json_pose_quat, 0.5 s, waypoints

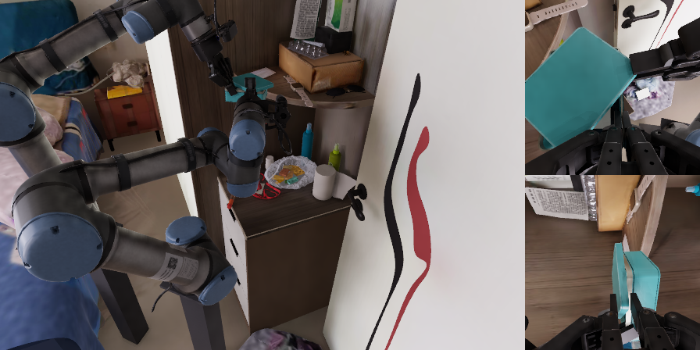R 293 -304 537, 92 39 -9, -8 -4 -100, 17. L 301 -240 525, 10 -45 -89, -97 -22 0, 3. Camera -525 -695 957, 72 31 -62, 40 -92 0
{"right": {"position": [0.293, -0.304, 0.537], "rotation": [0.563, -0.616, 0.407, -0.372], "gripper": 0.017}, "left": {"position": [0.301, -0.240, 0.525], "rotation": [0.150, 0.760, -0.605, 0.187], "gripper": 0.003}}

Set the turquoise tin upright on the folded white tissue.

{"right": {"position": [0.269, -0.315, 0.540], "rotation": [0.562, -0.617, 0.407, -0.372], "gripper": 0.024}, "left": {"rotation": [0.151, 0.760, -0.604, 0.188], "gripper": 0.000}}
